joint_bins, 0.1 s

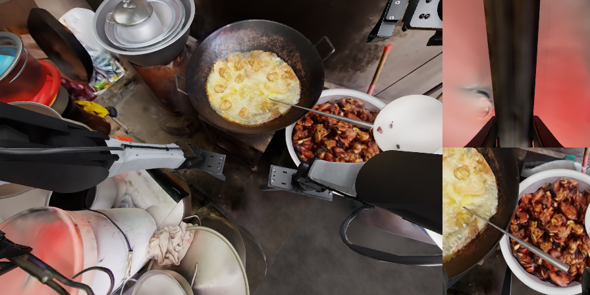R joints -14 76 99 -84 -5 -10, 272 -242 556, 49 -3 -87, -4 -100 1, 98. L joints 141 113 130 -92 -7 58, -323 429 501, -27 7 -96, 96 -10 -28, 26. Camera -84 4 798, 26 19 -95, 24 -96 -12

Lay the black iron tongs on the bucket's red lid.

128 128 128 128 128 128 255 130 133 133 125 129 130 1
